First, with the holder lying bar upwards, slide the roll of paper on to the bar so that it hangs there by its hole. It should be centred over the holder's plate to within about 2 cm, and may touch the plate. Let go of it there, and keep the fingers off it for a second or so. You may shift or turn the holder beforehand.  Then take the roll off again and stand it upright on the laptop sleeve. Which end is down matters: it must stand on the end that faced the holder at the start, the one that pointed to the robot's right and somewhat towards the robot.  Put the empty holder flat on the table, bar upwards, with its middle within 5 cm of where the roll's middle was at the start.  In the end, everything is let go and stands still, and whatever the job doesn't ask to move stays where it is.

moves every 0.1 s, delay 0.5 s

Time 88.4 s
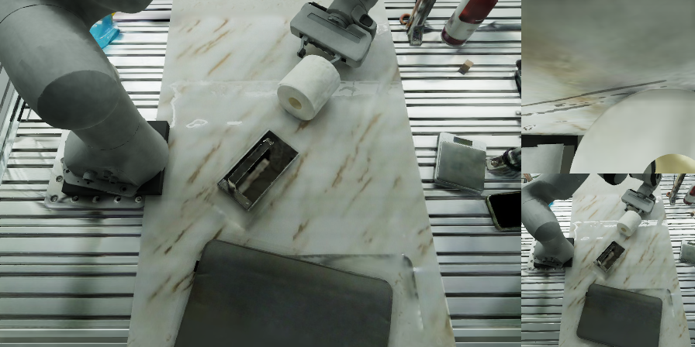C567 R528661388442526422580500440056e494568376

R496499494
R493500491
R492501489
R490501488
R490501488
R490501489
R491500489
R492500491
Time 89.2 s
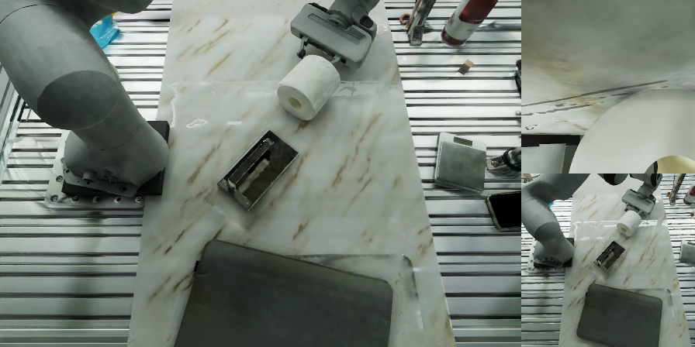C567 R528662387441525423580500440056e494568376

R493499493501499497500
R495499494501499497500
R496499495501499497500
R496499496501499497500
R497499496501499497500
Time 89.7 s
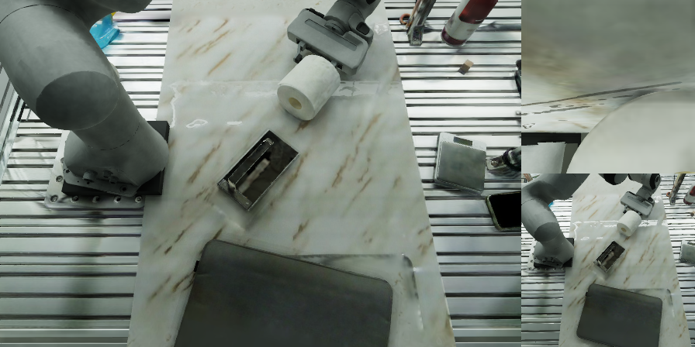C567 R526663384441524423579501439056e495567375

R497499496
R497499496
R497500497
R498501498
hold
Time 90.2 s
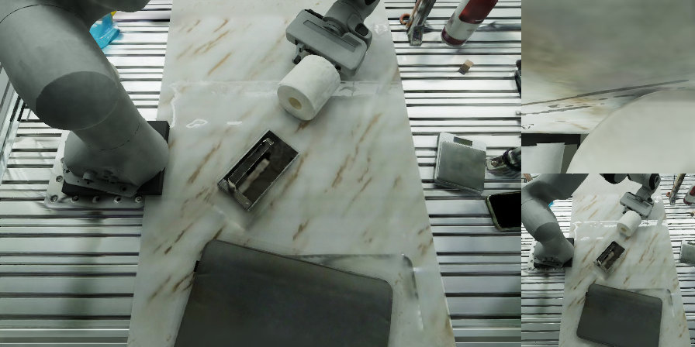C567 R525663383441524423580502439056e494565375

hold
hold
R502501501
R502501501
R502501501
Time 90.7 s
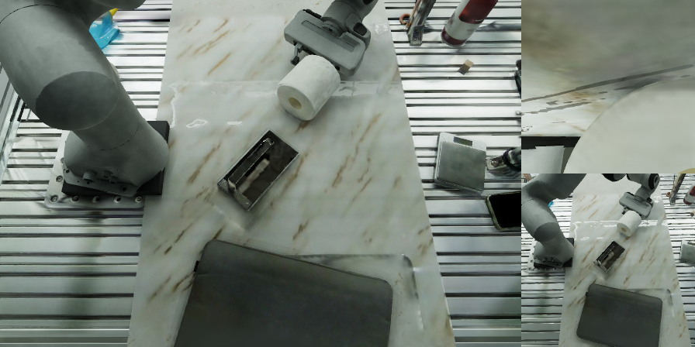C567 R524662382442526423580500440056e494562374

hold
hold
hold
hold
R501501501500501500460
R501501501500500500460
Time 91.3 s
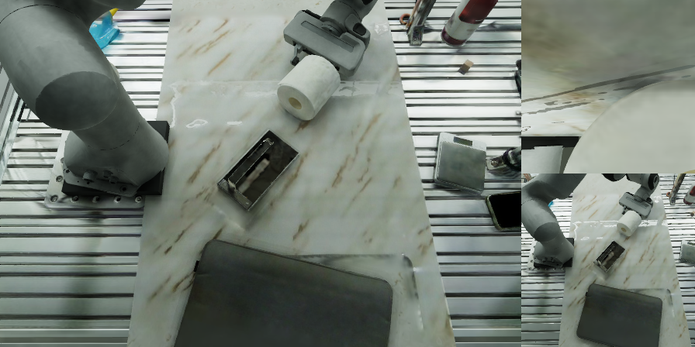C567 R524662382442526423580500440056e494562374

R500501501500500500460
R500501501500500500471
R500501501500500500473
R500501501500500500473
R500501500500500500473
R498491497
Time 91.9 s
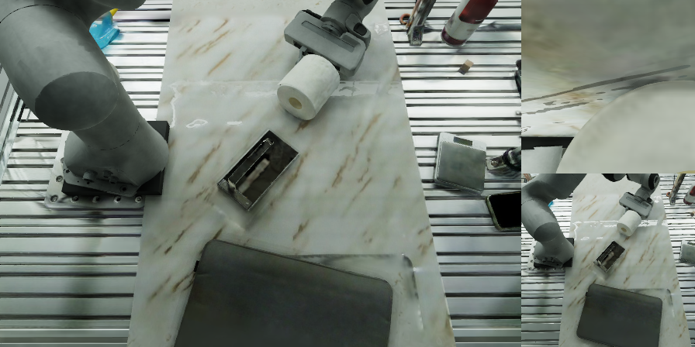C567 R524662382442526423580500440028e494562374

R497481494
R490476481499501501490
R483472469498502502490
R480473466497502502490
R478479461497503502490
R477486462498502502490
R478490464498502501490
R480491467
R483491473498501500490
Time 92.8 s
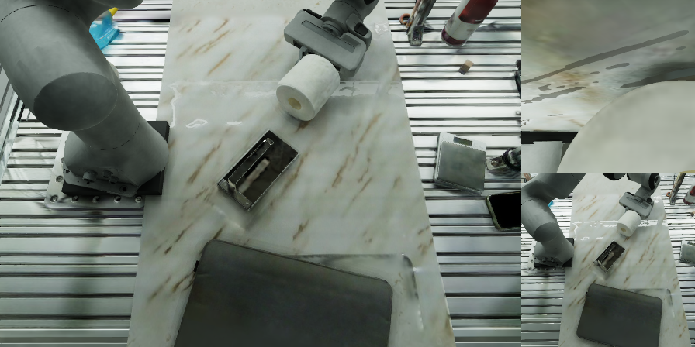C567 R523659379441525423579500439027e494559373

R487491477
R490491480
R492492481
R493492482
R494493482
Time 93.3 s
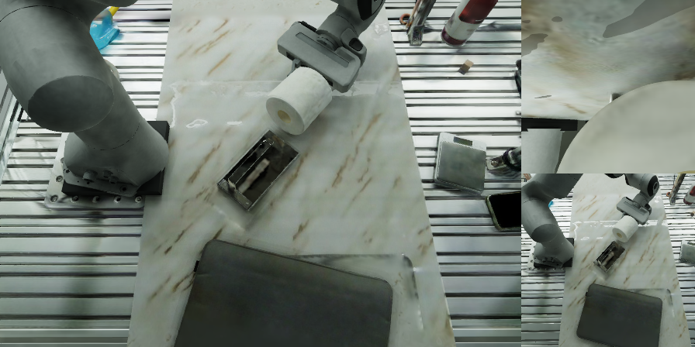C567 R518658369437520425577501436027e495553368

R494493482
R494492483
R494492486
R494491489
R495491491
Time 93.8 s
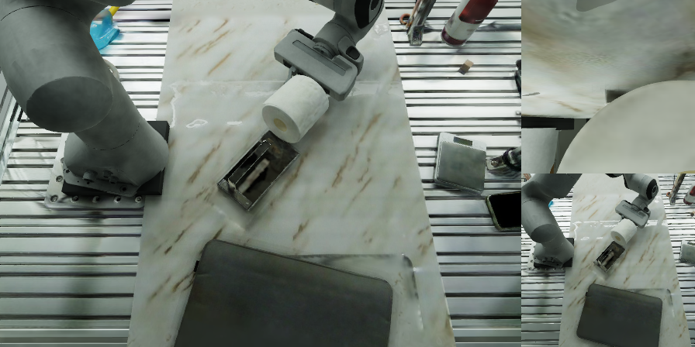C567 R516658364437519425577500436027e495551367

R495490492
R495490492
R495491492
R496492493
R497494495
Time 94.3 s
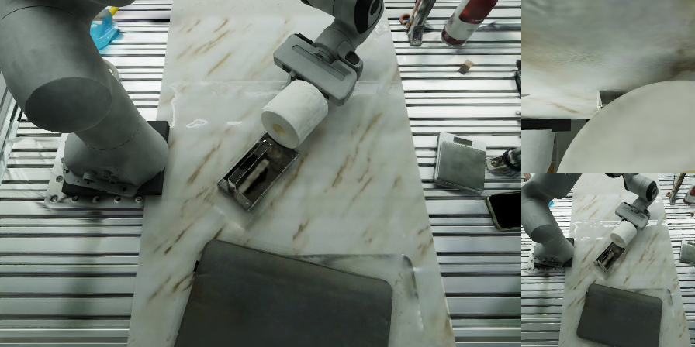C567 R516659361437519425576500436027e495550366

R498496497
R499499499
hold
R500502501
R501502502
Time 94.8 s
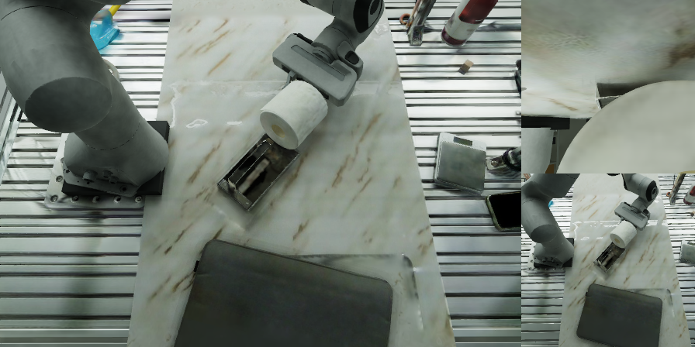C567 R515657360437520425576499435027e494548365

R501502501
R501502501
R502502500
R502502500
R501502501
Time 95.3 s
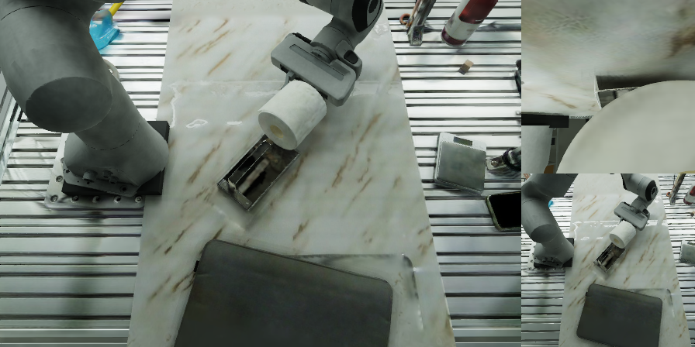C567 R514656359437520425577499436027e493546365

R501502501
R501502501
R501502501
R501502501
R501501502
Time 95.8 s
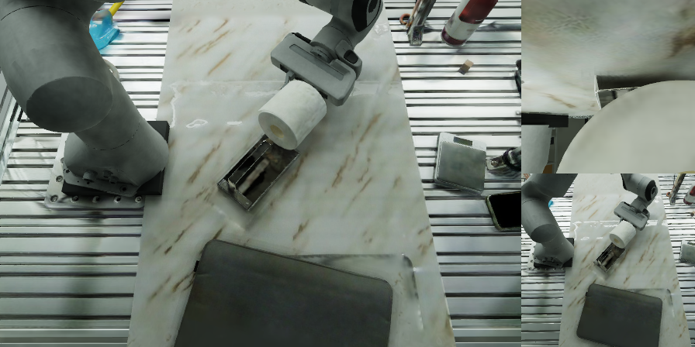C567 R514656359437520425577500436027e493547365

hold
hold
hold
hold
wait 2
R495499494501501500490
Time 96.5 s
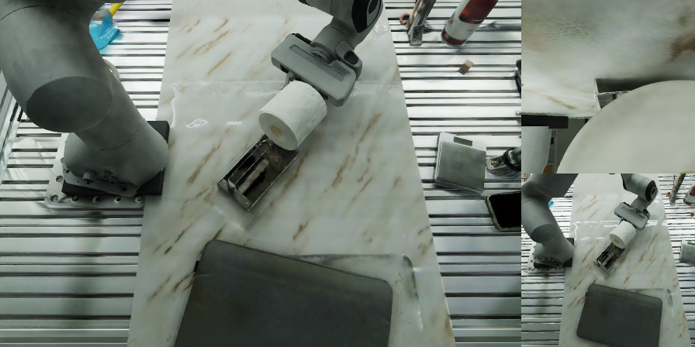C567 R515657359437520425577500436027e494547365

R491500489502501499490
R483500480
R477500472
R473497466
R471494463
R471492464502500497490
R472492467502500497490
R476491473501500497490
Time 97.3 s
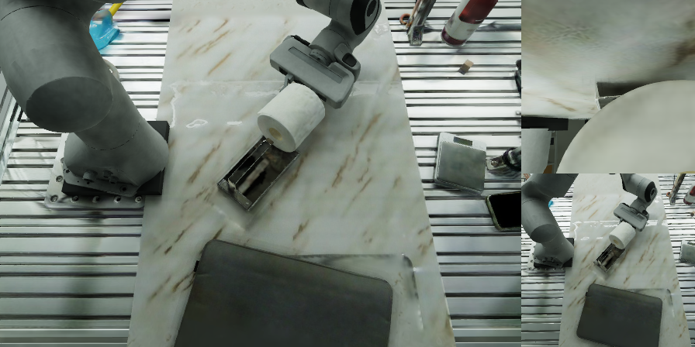C567 R513658358437520425577500436027e494547365

R479493477501500497490
R482495480501501496490
R484497483501501496490
R486497484500501496490
R489497488500501496490
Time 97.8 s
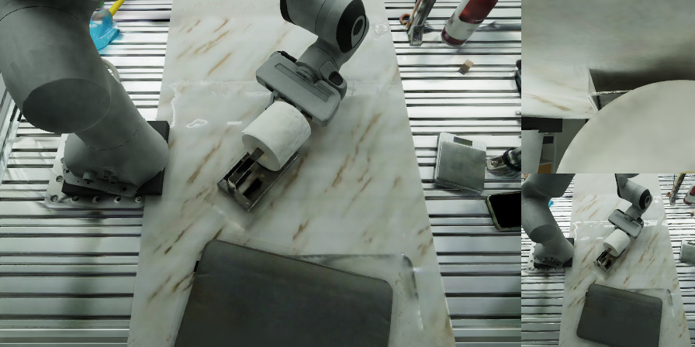C567 R505659347437520425577502436027e493542362

R490498489500501496490
R491499489500501496490
R490500488500501496490
R490501487500501496490
R491500489500501496490
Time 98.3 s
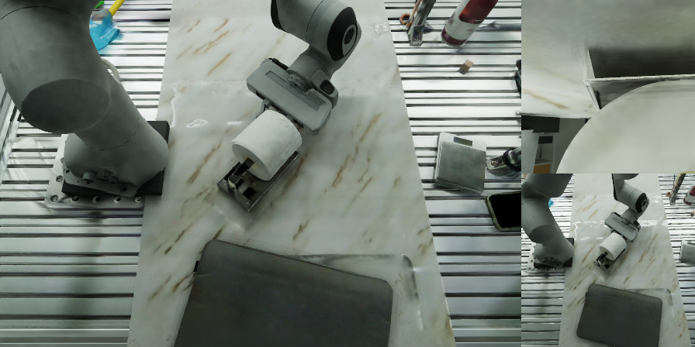C567 R501659342437520425577503436027e492539360

R492500491500501496490
R493500493500501496490
R494499494500501496490
R494499494500501496490
R494499494500501496490
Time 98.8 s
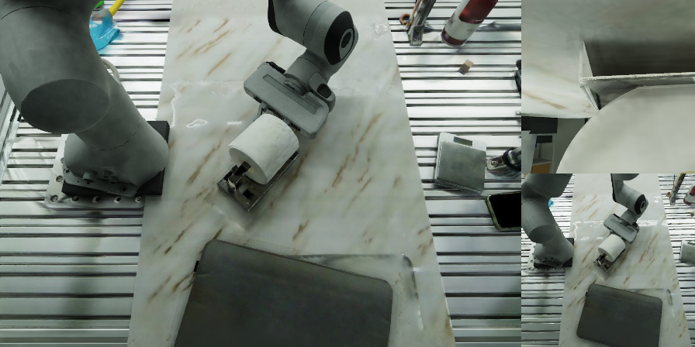C567 R499659340437519425577502436027e492539360

R494499494501501497490
R496499496
R498499498
hold
hold
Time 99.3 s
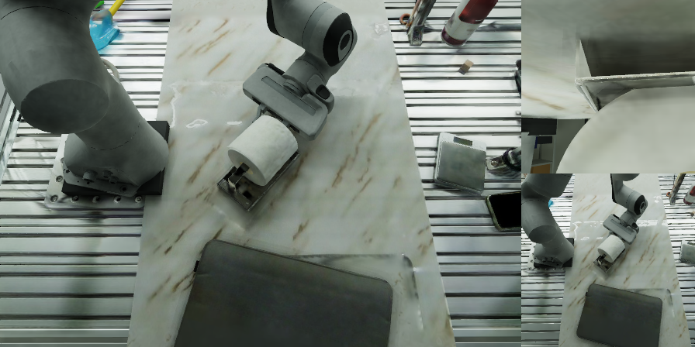C567 R499659340437520425577501436027e492538359

R501500502
R501500502
R501500502
hold
hold
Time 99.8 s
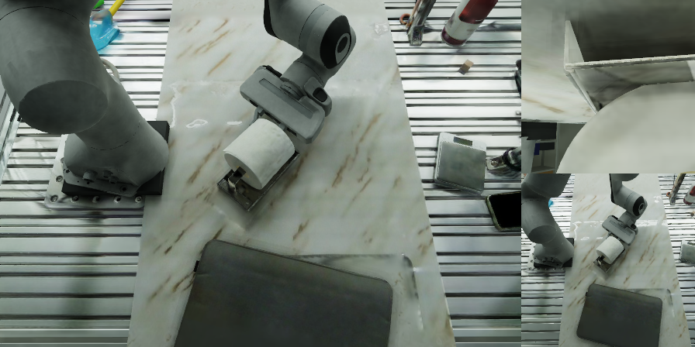C567 R497659338437522426576500435027e491537358

hold
hold
R501500501499500500517
R501500501499500500517
R501499501499500500517
R501499500
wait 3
R504499504500500500506
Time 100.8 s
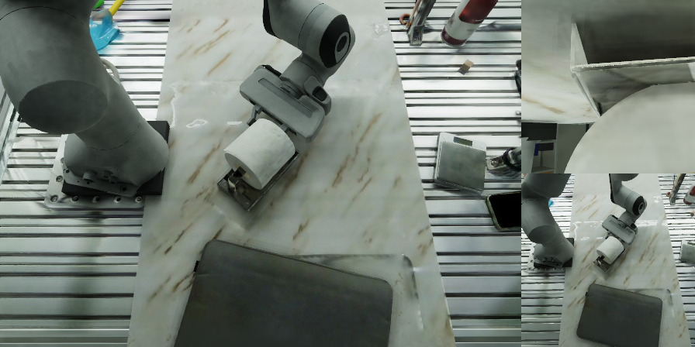C567 R497659338437522426576500435042e491537358

R506498507501500500506
R508498510502500499505
R506498508
R504498508502500500508
R503498508501500500508
R504498509502500500506
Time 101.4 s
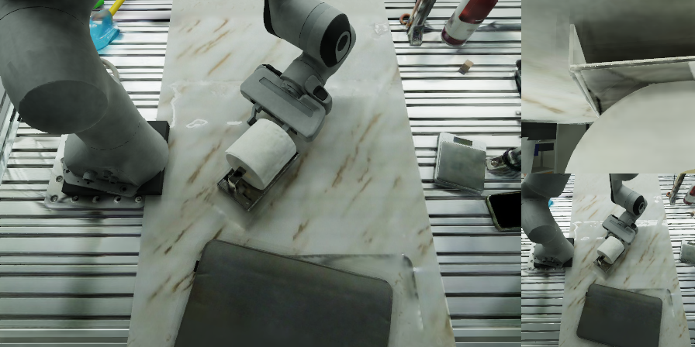C567 R498659339437522426576500435046e491537358

R504497510
R504497509
R501498507
R500498505
R498499503
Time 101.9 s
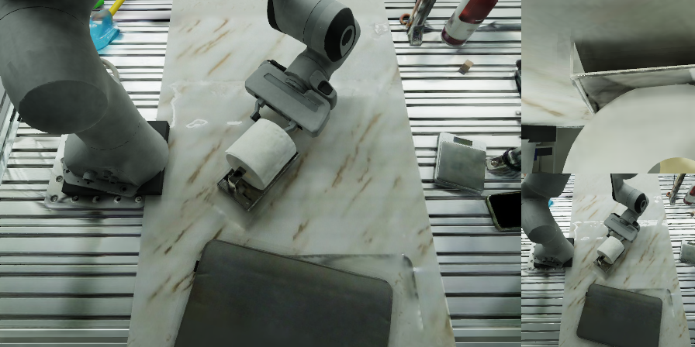C567 R500659341438524425577499436054e491537358

R497499503
R497499503
R497499503
R497499503
R498500503
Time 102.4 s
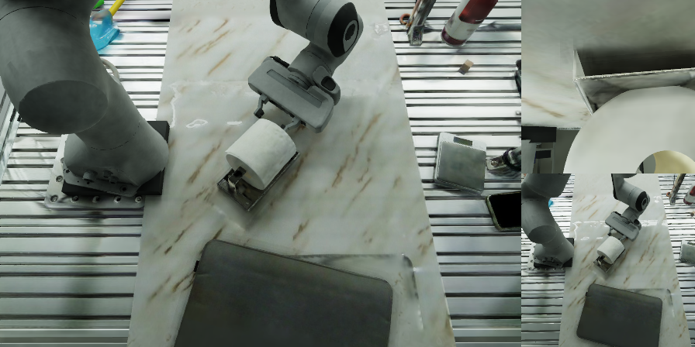C567 R502658343439525425577499436054e491537358

R498500502
hold
hold
hold
hold
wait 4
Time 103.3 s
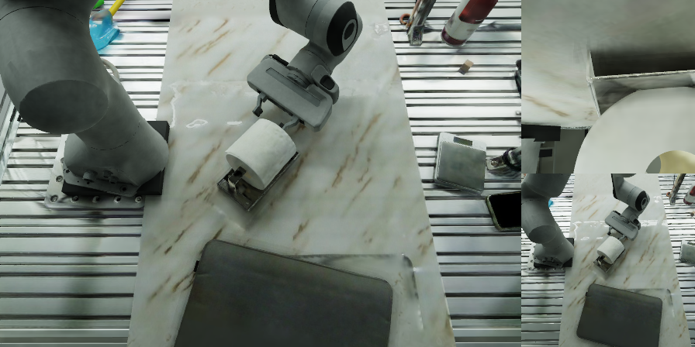C567 R501658344438525426577500436054e490537359

hold
hold
hold
hold
hold
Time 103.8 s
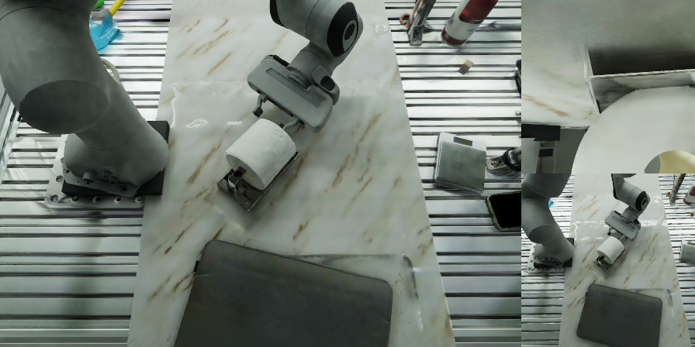C567 R502658344438525426577500436054e490537359

R499500497
R497500494500499499500
R495501491
R493502490
R492503489
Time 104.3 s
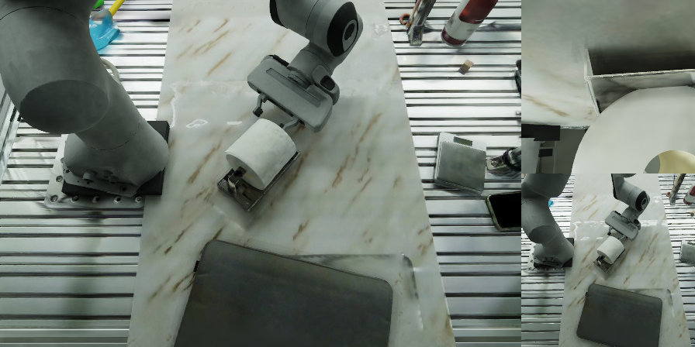C567 R502658344438525426577500436054e490536359

R492504489
R492505489502498499500
R492506488502498498500
R494505490502498498500
R496504492502498498500
R498503493502497498500
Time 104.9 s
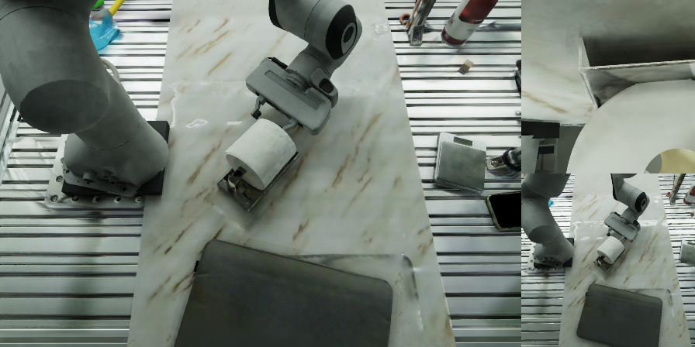C567 R500658342437524426576500435054e490536358

R499503494502497498500
R500503495502497498500
R500503495
R500502496
R500501497
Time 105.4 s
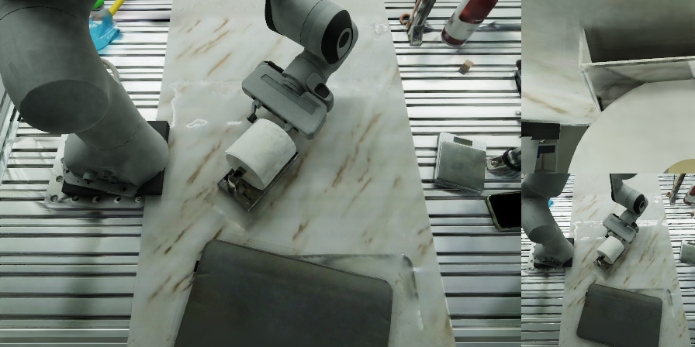C567 R498659340437524426576501435054e490536358

hold
hold
hold
R500500502
R500500502
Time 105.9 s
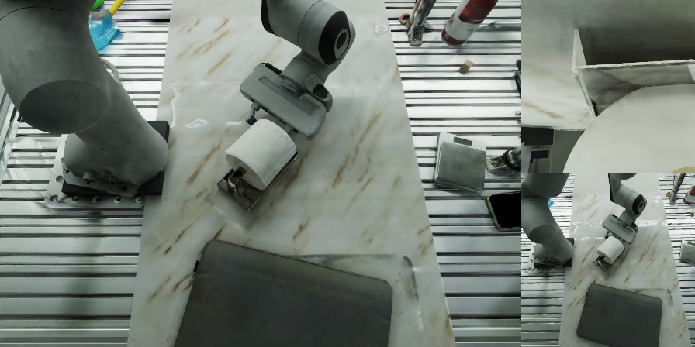C567 R498659339439526425578500437054e490535358

hold
hold
hold
hold
R500500500499501500460
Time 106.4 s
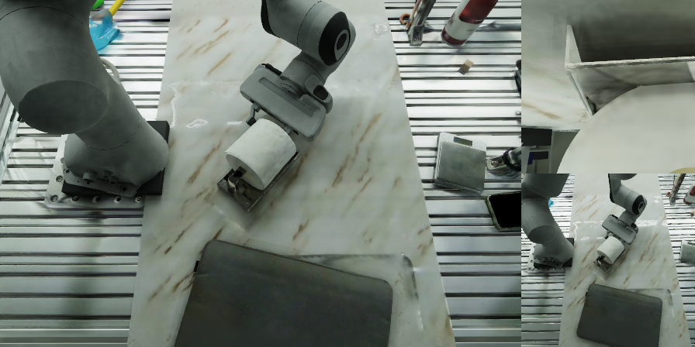C567 R498659338439526425578501437054e490535357

R500500500499501500460
R500500501499501500460
R500500501499500500471
R500500501499500500473
R500500501499500500473
R500500501499500500473
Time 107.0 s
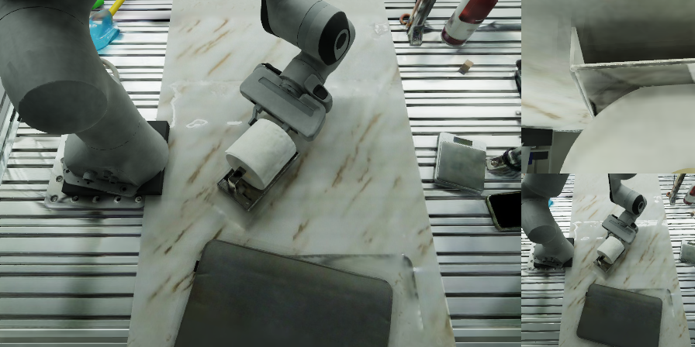C567 R498659338439526425578501437034e490535357

R504497505
R507494508
R512491515498501501490
R515489521497501502490
R520491529497502503490
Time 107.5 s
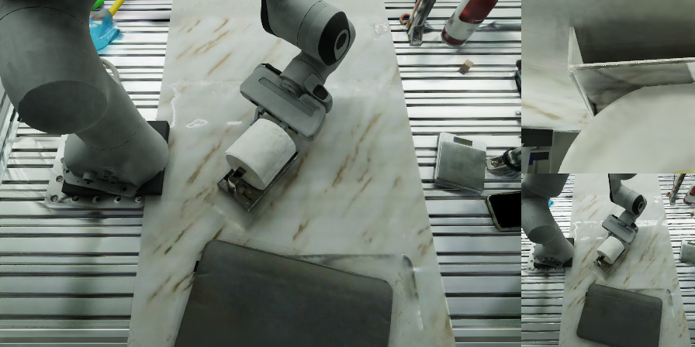C567 R498659338439527425577500437027e490535357

R523495535498502503490
R518500530498502503490
R517503528499502503490
R515504525499502504490
R514504523499502504490
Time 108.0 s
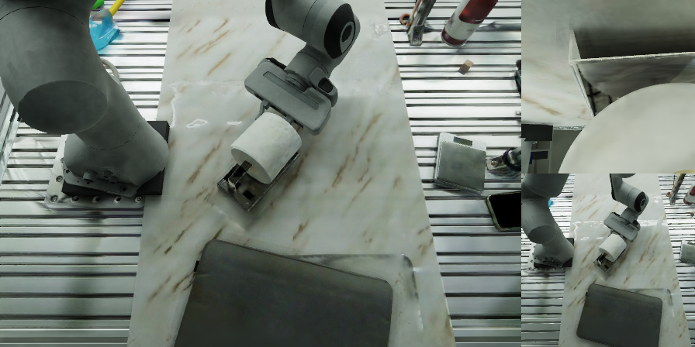C567 R501657342440526425578499437027e490535358

R513504521499502504490
R509504517499502504490
R507503515500502504490
R506503514500502504490
R505502513500501504490
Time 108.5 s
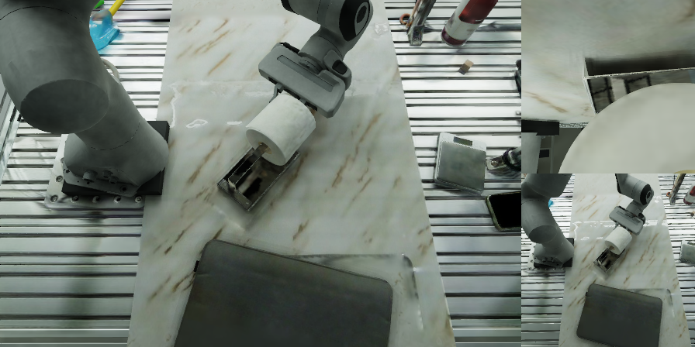C567 R509655351440525424578498437027e491538360

R505501513500501504490
R505501513500501504490
R505501513500501504490
R503502511501501504490
R501502509501502504490
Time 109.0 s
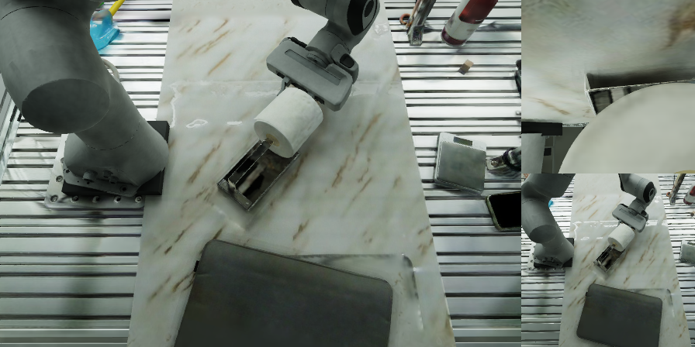C567 R513656355439524425577497437027e493542362

R499502507501502504490
R499501506501502504490
R499501505501501504490
R498501505501501504490
R499501504500501503490
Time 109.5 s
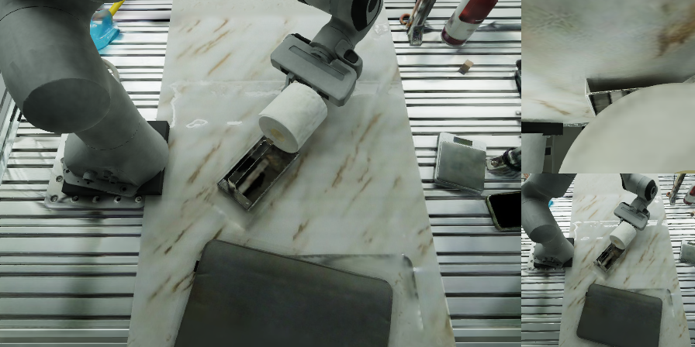C567 R515656358439524424578497437027e493544363

R500501502
hold
hold
hold
hold
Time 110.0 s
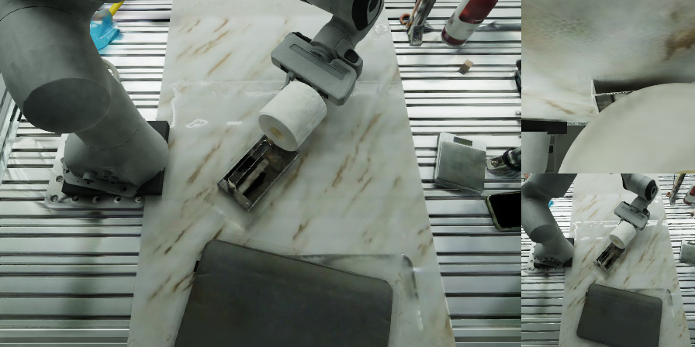C567 R515656359438524425577499436027e493545364

hold
hold
hold
R502488499503500498490
R504478497505500496490
